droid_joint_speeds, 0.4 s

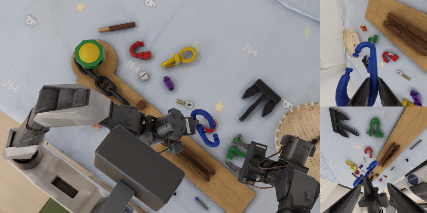R joints 13 95 -90 57 35 84, 318 -167 248, -1 66 -75, -93 -28 -24, 52. L joints -57 111 -68 -15 27 105, 340 -36 174, 61 -42 -67, -37 60 -71, 16. Camera 167 -38 1190, 15 11 -98, 58 -82 0

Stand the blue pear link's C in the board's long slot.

[-0.01, 0.24, -0.19, 0.04, 0.51, 1.01, 0.58, -0.20, -0.08, 0.15, -0.20, 0.25, 0.47, 1.00]
